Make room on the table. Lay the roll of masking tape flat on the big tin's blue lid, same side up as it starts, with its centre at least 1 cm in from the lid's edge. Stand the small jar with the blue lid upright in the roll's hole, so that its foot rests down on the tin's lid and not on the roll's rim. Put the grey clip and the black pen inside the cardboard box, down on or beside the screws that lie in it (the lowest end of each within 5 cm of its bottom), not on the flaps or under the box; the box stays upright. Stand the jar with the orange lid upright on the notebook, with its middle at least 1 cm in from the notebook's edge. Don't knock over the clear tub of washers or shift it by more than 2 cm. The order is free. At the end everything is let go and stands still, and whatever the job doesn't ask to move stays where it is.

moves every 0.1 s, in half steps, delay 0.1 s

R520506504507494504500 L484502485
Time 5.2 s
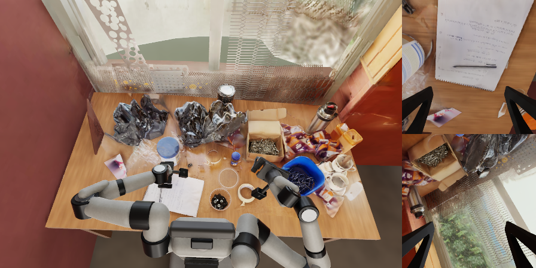C559 R559713348501561579414460532089e590741253 L450787359498600503497503400089e395700306

R537512509515488506500 L468502474500504500500
R559518513521488513500 L450506458500506500500
R562522516523484513500e469566505 L443506454500506500500
R561524518523484513500e470568523 L439506451500504500500e502444430
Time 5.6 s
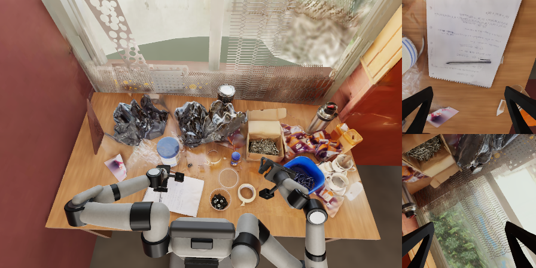C559 R567716350491553584414454520089e587748251 L444788353499600502493502400089e393695298

R558512521530484513500 L439508451502504501500e508446431
R553520524528484512500 L440498463504504501500
R550530529526484512500 L439492474508506502500
R531532536519482508500 L439502461504504501500
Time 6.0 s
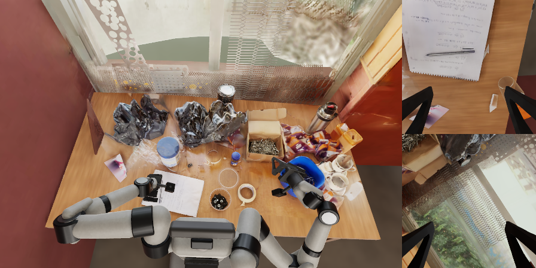C559 R579723355478537590416445502089e581760258 L434790343499600500488500401089e394686285

R519536541510482507500 L439508451500504500500
R494536542500482500500e503506538 L438506457
R479536544494482498500e517490520 L438506455502504501500
R460538542489482495500 L441508453502506501500
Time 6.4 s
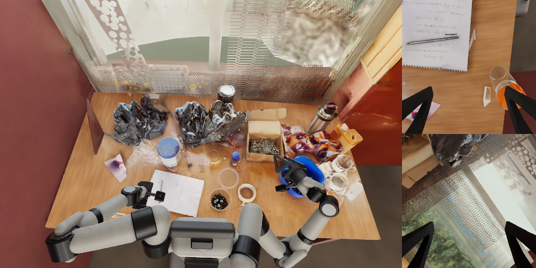C559 R581733364465533587419443489089e579766270 L421792332500600500483500401089e397680272

R453538540487482494500 L440508455502506501500
R446528536490480493500 L443512452500504500500e517496451
R444526534489480495500e539464501 L443514452499504502500e514500454
R443526531487482494500e543456496 L447510468504506501500
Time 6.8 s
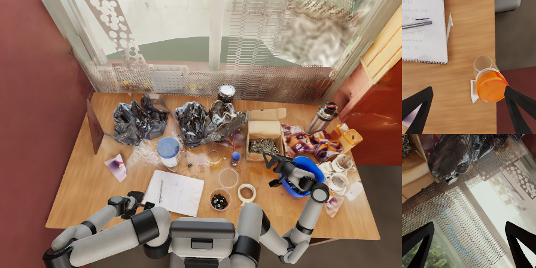C559 R573739371456540580419444484089e582764273 L411795321500600497481497402089e400678264

R441536529486482492500 L450508477508508500500
R441540529486482492500 L452524465502504501500
R445528530488482492500e535458523 L467534465500504500500
R444524527490482493500e538450526 L489522482
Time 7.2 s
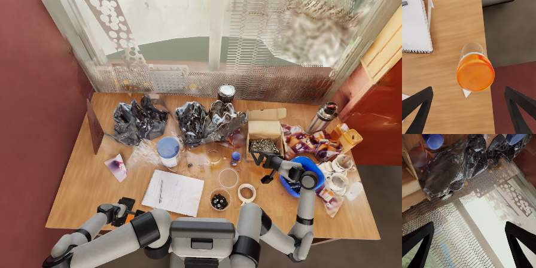C559 R561747377449550570419445480089e588757275 L401798315499600500477500403089e401678260

R441530524488480492500 L503508497
R439534522487480494500 L505500504
R443528523490482493500 L505500504
R446528520488490490500 L505500504
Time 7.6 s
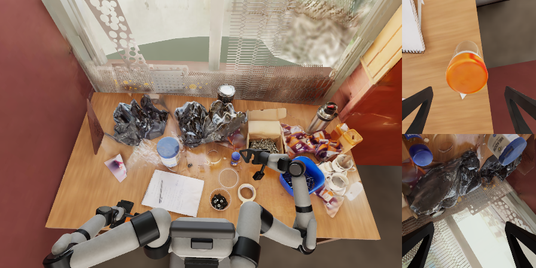C559 R547755382441559556420446473089e595748282 L400800313499600499476499403089e400678262

R446528520487496488500 L505500504
R447530518486500483500 L503500503
R444528515484502483500
R444528513484504483500
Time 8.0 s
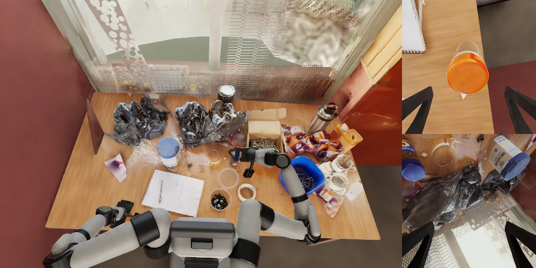C559 R537762385446568549416450477089e597741289 L400800314499600500475500403089e400678262

R447526511486504483500e488486549
R447526511488504486500e479502550
R442528512487504488500
R441528510485502487500
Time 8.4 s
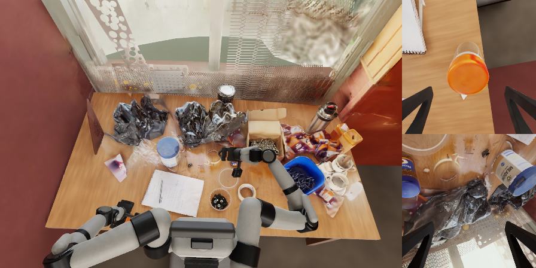C559 R526770386456580541410459485089e595738299 L400800314500600500475500403089e400678262

R441526510485504487500
R440526505487504488460
R440528499485502487460
R439532494483502487460
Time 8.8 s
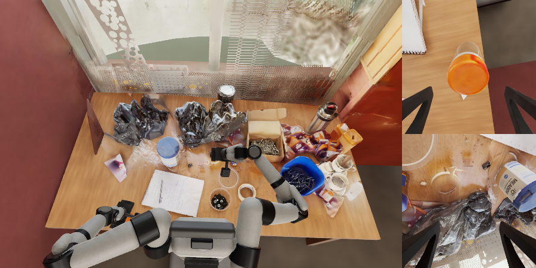C559 R514777387466588533406467491065e588741309 L400800314500600500475500403089e400678262

R439530494485504487476e453522540
R438528490485504487491e453522538
R436532485483504487500
R438532486485502487500
